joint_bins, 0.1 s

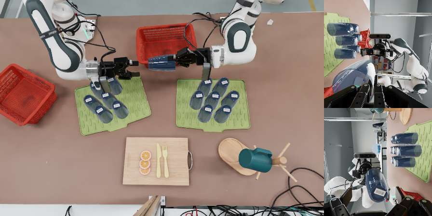R joints 21 10 6 -135 106 108 -56, 411 -64 279, -7 99 -9, -1 -9 -100, 89. L joints -25 -1 -4 -143 -110 112 53, 379 76 307, -1 -99 -10, 4 -10 99, 7. Camera 891 64 1040, -35 -3 -93, 0 100 -3

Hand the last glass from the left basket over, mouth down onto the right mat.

128 129 129 128 130 127 127 254 129 129 129 130 130 127 127 0
